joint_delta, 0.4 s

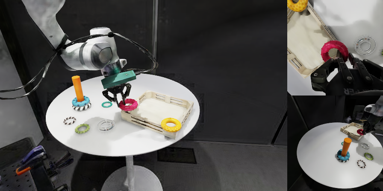R joints -3 20 11 -129 -20 156 -41, 570 76 109, 15 -8 -99, -91 38 -17, 27. Camera 189 -478 520, 61 63 -48, 72 -69 0

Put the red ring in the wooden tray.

R498520497510493515493474
